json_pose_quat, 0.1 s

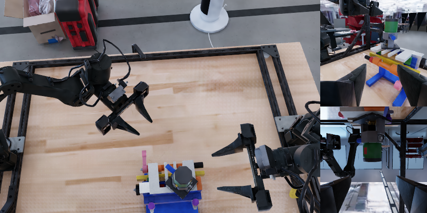R -136 -146 280, 0 96 -28, -100 0 0, 69. L 22 22 189, -73 -67 -8, -68 74 0, 45. Camera -271 -10 904, 44 -3 -90, -8 -100 -1
{"right": {"position": [-0.136, -0.146, 0.280], "rotation": [0.423, -0.565, 0.567, 0.424], "gripper": 0.069}, "left": {"position": [0.022, 0.022, 0.189], "rotation": [0.631, 0.269, -0.686, 0.245], "gripper": 0.045}}

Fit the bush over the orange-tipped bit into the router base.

{"done": true}
